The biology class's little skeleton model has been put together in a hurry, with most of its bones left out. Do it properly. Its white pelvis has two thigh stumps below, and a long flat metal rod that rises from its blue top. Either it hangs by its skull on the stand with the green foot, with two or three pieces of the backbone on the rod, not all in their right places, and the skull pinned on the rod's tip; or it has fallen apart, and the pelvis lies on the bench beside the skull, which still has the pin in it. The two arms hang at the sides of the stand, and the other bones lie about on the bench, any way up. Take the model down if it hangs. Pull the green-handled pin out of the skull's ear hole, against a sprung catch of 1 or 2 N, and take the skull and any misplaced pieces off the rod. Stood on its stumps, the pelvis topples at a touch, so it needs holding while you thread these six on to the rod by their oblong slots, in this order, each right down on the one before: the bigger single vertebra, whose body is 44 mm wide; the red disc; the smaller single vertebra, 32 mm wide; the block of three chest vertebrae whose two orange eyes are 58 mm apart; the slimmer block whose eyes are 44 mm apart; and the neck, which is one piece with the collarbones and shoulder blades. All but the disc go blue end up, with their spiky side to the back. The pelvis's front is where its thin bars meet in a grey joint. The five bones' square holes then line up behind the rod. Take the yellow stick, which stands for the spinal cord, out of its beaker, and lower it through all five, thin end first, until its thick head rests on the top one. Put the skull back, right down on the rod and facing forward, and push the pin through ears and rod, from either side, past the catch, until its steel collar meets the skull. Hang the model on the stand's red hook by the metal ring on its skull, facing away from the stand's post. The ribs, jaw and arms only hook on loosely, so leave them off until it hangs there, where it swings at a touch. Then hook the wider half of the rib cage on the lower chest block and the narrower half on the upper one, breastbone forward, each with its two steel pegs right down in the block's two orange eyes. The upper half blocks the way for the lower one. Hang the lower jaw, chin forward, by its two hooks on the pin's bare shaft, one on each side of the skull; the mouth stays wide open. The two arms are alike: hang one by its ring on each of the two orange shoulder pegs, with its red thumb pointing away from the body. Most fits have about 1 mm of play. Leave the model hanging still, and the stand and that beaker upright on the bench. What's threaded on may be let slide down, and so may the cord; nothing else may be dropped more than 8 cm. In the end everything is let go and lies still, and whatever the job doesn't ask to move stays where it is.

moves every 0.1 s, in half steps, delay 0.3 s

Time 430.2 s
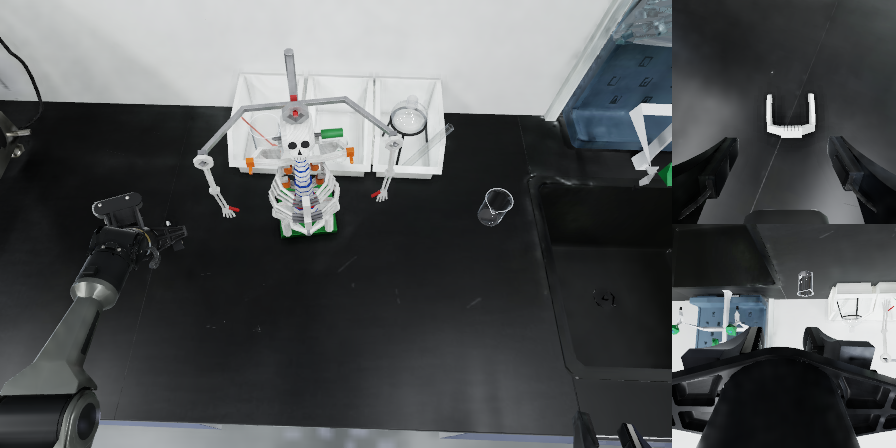C563 R581647259519550585402504520033 L410699347480586546594504533079

L504502500
L503502499
hold
hold
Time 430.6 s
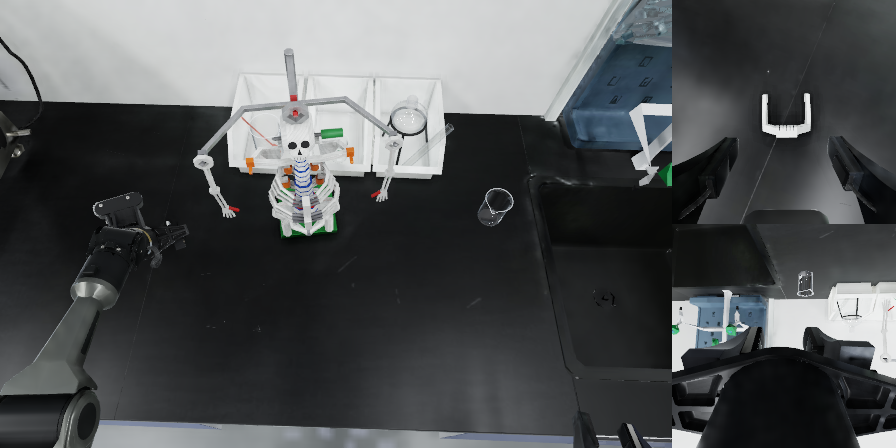C563 R581647259519550585402504520033 L411700347482587547594501534079

hold
L499516511
L498530517
L495534522
L495524518
L493514517
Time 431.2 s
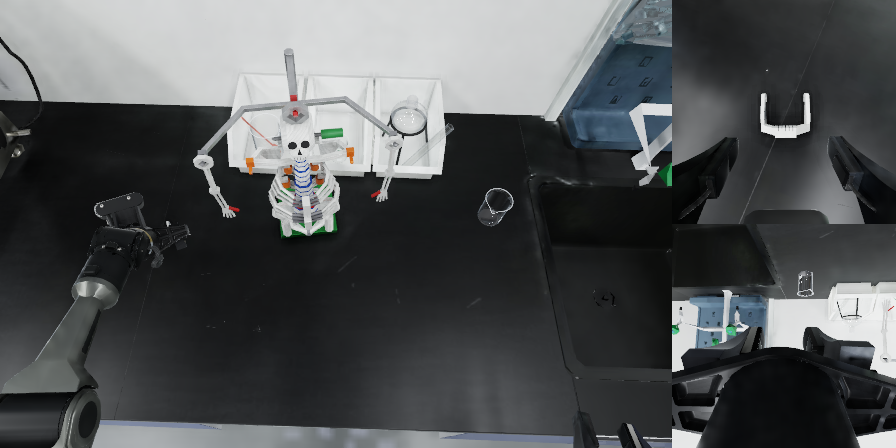C563 R581647259519550585402504520033 L411701348483587546594501534079

L492508516
L490506515
L489508512
L492506511
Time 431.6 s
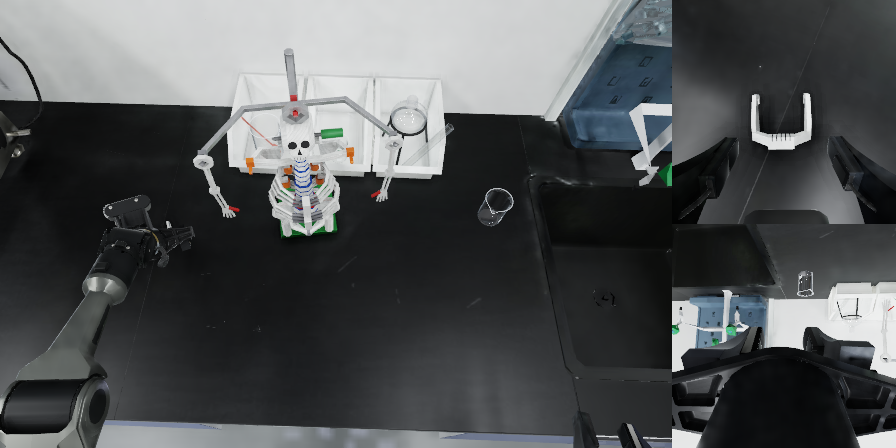C563 R581647259519550585402504520033 L411707350483587546594501533079

L492504511
L492504511
L491498509
L492494507
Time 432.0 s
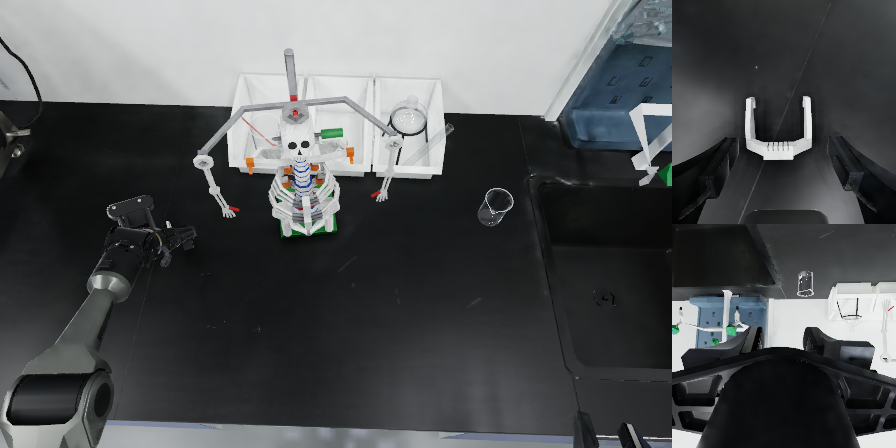C563 R581647259519550585402504520033 L411710352483587546594501533079

L491494504503498499460
L492492503503498499460
L493494501503498499460
L495494502503498499460
